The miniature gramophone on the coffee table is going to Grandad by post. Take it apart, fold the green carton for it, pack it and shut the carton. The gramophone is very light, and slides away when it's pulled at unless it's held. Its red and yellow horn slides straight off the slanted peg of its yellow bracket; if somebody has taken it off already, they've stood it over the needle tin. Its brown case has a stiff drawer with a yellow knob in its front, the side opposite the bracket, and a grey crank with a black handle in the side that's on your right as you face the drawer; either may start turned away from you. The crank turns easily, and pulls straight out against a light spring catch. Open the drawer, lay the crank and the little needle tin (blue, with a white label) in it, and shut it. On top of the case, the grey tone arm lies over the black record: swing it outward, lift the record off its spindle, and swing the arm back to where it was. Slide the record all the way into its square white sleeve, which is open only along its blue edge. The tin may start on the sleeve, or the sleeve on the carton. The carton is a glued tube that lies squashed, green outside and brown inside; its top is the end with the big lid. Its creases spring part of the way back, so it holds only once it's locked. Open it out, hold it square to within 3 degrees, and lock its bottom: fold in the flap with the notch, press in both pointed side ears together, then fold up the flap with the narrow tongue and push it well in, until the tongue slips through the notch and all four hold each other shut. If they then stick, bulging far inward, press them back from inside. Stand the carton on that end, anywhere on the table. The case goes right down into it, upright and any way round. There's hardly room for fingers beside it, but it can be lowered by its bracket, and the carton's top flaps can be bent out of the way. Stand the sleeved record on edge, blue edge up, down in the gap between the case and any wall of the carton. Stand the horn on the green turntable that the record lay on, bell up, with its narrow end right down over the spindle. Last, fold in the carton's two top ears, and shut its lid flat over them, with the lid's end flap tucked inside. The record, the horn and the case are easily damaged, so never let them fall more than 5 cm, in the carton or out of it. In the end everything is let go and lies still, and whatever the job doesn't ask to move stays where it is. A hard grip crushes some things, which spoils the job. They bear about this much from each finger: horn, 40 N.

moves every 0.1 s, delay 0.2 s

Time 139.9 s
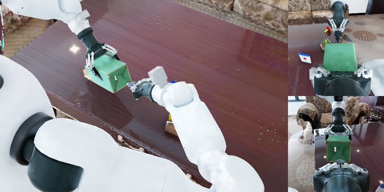C552 R482729447445553565577500564000e541665313 L470734461554555436424499435089e369640468

R500503495
R498503497
R497502498
R498502498
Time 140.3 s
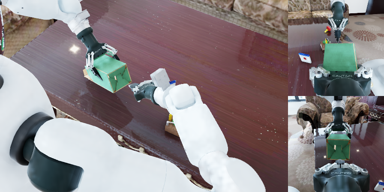C552 R484730445446553565577500564000e541665312 L470734461554555436424499435089e369640468

R498502498
R498502498
R498502499
hold
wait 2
